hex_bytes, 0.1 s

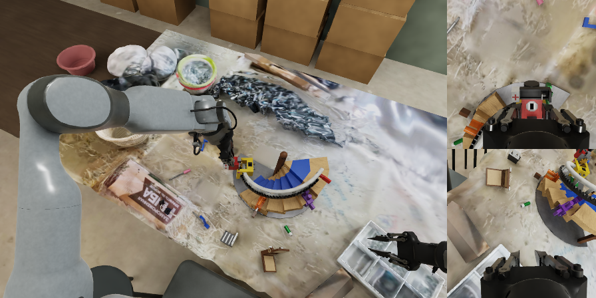R 419 780 168, -43 84 34, 5 -35 93, 28. L 33 830 465, 26 97 1, 1 -1 100, 34. Camera 949, 0 85 53, 100 0 0

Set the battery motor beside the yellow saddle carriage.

800800800800800800AE98127FC84C7F37FC7EBFFF
